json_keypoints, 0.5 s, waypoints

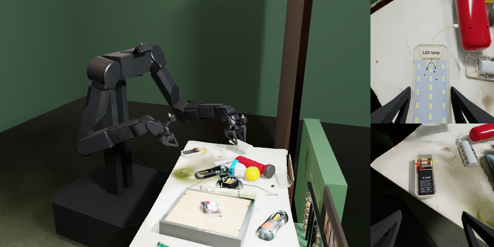R 392 -39 99, 50 55 -67, 74 -67 0, 85. L 661 193 65, 55 -25 -80, -43 -90 -1, 55. Base. Camera 1229 -1481 803, -44 83 -34, 88 47 0
{"right": {"points": [331.9, -104.7, 180.3, 352.7, -3.8, 99.3, 430.6, -74.6, 99.6]}, "left": {"points": [595.0, 223.0, 160.7, 645.0, 159.2, 64.8, 677.1, 226.5, 65.6]}, "base": [0.0, 0.0, 0.000]}

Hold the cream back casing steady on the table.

{"right": {"points": [348.9, -75.0, 133.7, 362.6, 29.5, 55.6, 445.7, -35.9, 54.3]}, "left": {"points": [442.1, 151.2, 164.5, 470.0, 77.3, 68.9, 516.2, 120.3, 69.9]}}
